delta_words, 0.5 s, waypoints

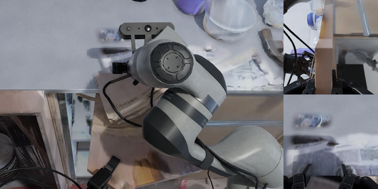R 71 684 529, -7 80 59, 99 0 13, 57. L 27 736 277, 51 0 86, 0 100 0, 23. Camera 696, 11 83 54, 99 -13 0

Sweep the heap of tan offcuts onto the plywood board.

R right 1 down 2 near 46 tipnear 1 cw 1 close 1 L right 0 tipaway 0 close 23
